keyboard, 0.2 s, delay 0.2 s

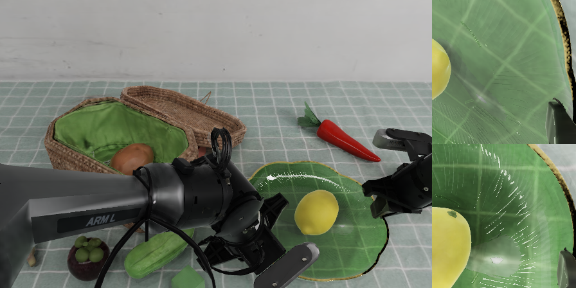R 282 487 379, -23 94 26, 97 21 8, 7. L 58 483 307, 22 92 33, -79 36 -49, 6. Camera 526, 1 67 74, 100 -1 0

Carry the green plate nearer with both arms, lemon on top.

R> f1 x7 L> x6
